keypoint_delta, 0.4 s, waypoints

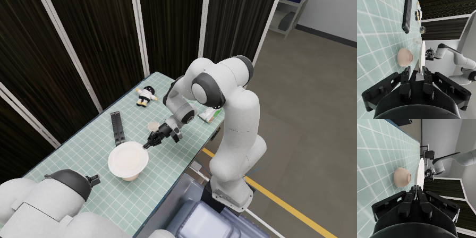R -171 917 507, -76 24 -60, -19 -97 -14, 3. L -394 918 327, 77 26 59, 20 -97 16, 36. Camera 1049, 0 80 60, 100 0 0

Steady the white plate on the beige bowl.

R486509484500497501502505502 L500500500501496501499504499
